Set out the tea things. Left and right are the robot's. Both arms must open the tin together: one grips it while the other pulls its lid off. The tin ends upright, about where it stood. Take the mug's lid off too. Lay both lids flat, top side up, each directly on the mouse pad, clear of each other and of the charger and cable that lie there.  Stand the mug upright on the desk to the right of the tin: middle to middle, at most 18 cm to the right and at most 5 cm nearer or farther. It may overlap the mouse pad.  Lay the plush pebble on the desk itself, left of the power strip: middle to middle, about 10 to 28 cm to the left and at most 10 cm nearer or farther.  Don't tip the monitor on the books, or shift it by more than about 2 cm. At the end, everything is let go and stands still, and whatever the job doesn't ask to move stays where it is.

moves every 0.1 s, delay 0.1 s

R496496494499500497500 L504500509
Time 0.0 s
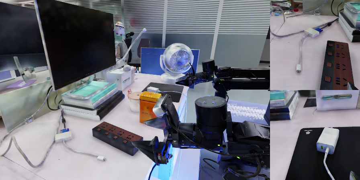C520 R561567468408527527530508595087 L503564340410522539539495592088

R492492489497500494500 L508500517
R485482482495501491500 L512498529499499500500
R479476476493502488500 L515497536
R472473466490502482500 L519494543501496501500
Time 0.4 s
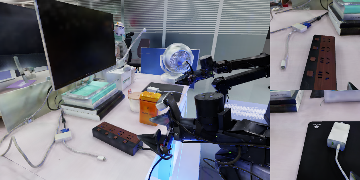C520 R556563460412542521527509596087 L510567353414527544545500589088

R469474460488503477500 L520490546504495501500
R468479456487503474500 L521492548506496501500
R469484455487503473500 L522496548506496500500
R470489452486502471500 L522500547504497500500
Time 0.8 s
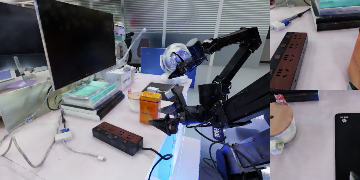C520 R544553444427567514530513594087 L518567370414528543545502589088

R470492449486501470500 L523503545503497499500
R471497448486500469500 L523507542502498499500
R473500448486500469500 L522509539
R476503451487500470500 L518509530500498500500
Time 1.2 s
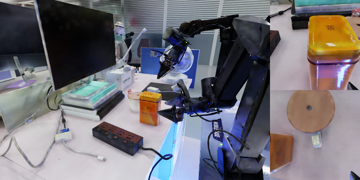C520 R528549424456590499536518592087 L528569389415529543545500589088

R479505454488499471500 L513507523
R486506464490499476500 L505503510
R493507473493500480500
R501503488497501488500 L498498496
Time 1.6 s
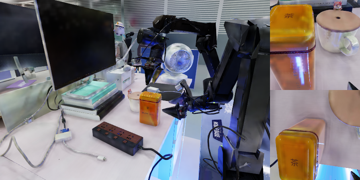C520 R515551406487598483541521589087 L533572397415530544546499589088

R508502498499501493500 L498498497
R507497501 L498498497
R503497501 L498499498
R503498501
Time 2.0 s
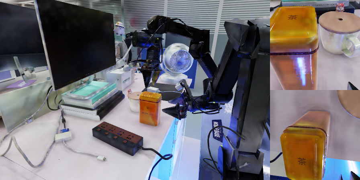C520 R516552405493598482542519588087 L533572397414530542544500590088

R503499502
R503499501
R502498501
R501498500
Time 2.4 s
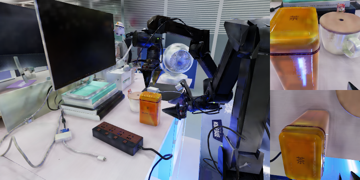C520 R517552405494598482543519588087 L532572397414529542544500590088

hold
hold
hold
hold
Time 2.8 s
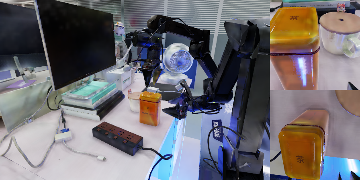C520 R517551405494598482543519588087 L532572397414529542544500590088

R499506494501500500500 L491501498
R497512489 L481502495499499499500
R496517487503500500500 L477502502
R495521490504501499500 L478501510
R496521495505501498500 L482502513
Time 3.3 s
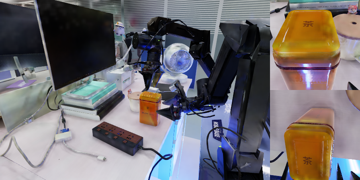C520 R517555401494598484543517589087 L524573396413530539541500591088

R497520498506501498500 L485502512500503500500
R497518500506501498500 L492501509500503500500
R497516500505500498500 L498499506
R498511501503500499500 L501500505
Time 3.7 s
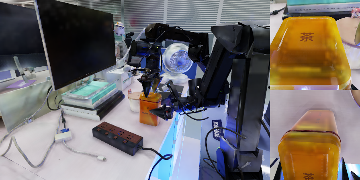C520 R516561400496599489544512589087 L520573398413529540542501591088

R500507501 L501500504
R499504501 L501500504
R498500501 L501500504
R498499501 L501499503
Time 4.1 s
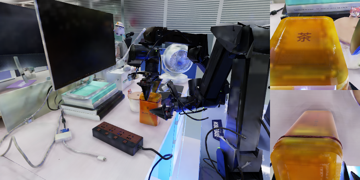C520 R516563400498599490544510589087 L520573398413530540543501591088

hold
hold
hold
hold
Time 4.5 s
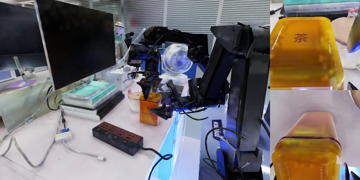C520 R516563400497599490544510589087 L520573399414530541543500590088

R500501500500500500460 L500500500500500500460
R500501500500500500460 L500500500500500500460
R500500500500500500460 L500500500500500500460
R500500500500500500460 L500500499500500500460
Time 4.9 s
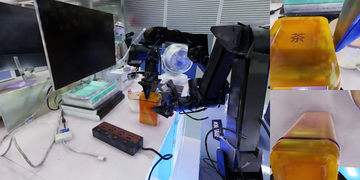C520 R516563400497599490544510589061 L520573399414530541543500590060

R500500500500500500460 L500500499500500500460
R500500500500500500460 L500500499500500500460
R500493500498500501490
R500487500496500502490
R500483499494500502490
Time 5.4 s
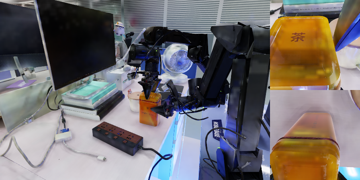C520 R516562400496599490544511589061 L520573399414530542544500590060

R500482499494500503490
R501490499496500501490
R500496499
R500500499
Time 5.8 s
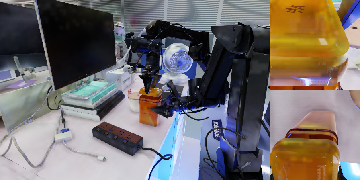C520 R516556400493599485545517588061 L520573399414530542544500590060

hold
R501502499
hold
hold
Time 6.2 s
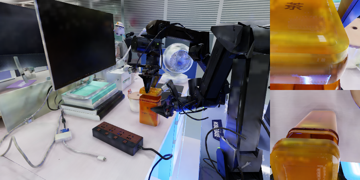C520 R516556400493598484545517588061 L520573399414530542544500590060

R500502500
hold
hold
hold
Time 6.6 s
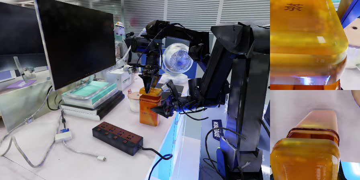C520 R516557400494598484544517588061 L520573399414530542544500590060

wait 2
R507497513
R514493527
R519488545
R522488555500502504490
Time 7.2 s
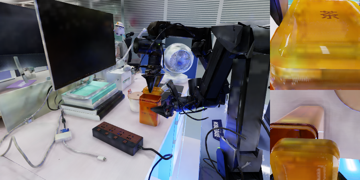C520 R521557407497599484545515588061 L520573399414530541544500590060

R526497559500503503490 L500500500500500500528
R526504558501503502490 L500500500500500500528
R526510557501504501490 L500500501500500500523
R526513558501504502490 L500500501500500500506
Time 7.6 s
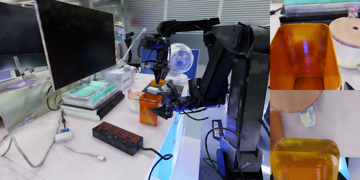C520 R533557433496599486551515585061 L520573399414530541543501590085

R527514558501504502490 L510496496
R526514558501504502490 L521491492
R527515558501504501490 L527489488
R527515558501504501490 L527490485
